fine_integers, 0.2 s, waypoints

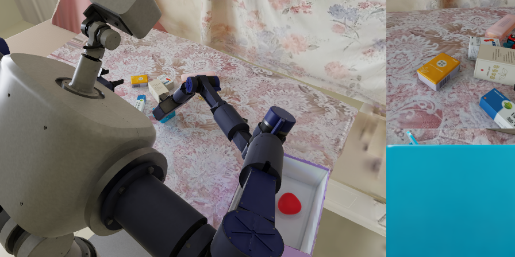R 447 210 37, 4 54 -84, 100 -8 0, 81. L 385 426 134, 95 0 -32, 0 -100 0, 82. Camera -126 -449 946, 48 43 -76, 66 -75 -1
44658,20986,3676,-19765,-18333,-5829,8108,38550,42557,13381,-25500,-21,-18302,8200

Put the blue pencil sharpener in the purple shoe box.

44616,21093,3474,-19771,-18327,-5809,8200,38539,42547,13371,-25505,-31,-18302,8200
